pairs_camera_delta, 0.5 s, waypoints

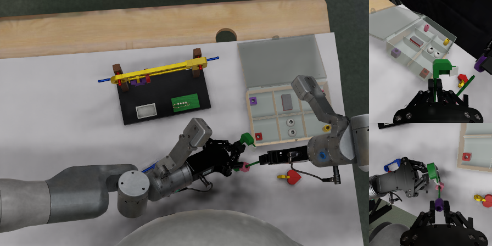R 168 72 1041, -51 16 84, 85 -1 52, 14. L 114 52 1108, 83 -34 44, 54 67 -51, 5. Camera 1190, 0 -19 -98

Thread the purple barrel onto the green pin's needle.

R: position x=-5 y=+5 z=+8 rotation rx=+0.9 ry=-1.0 rz=+0.8 grip=-14 | L: grip=-5
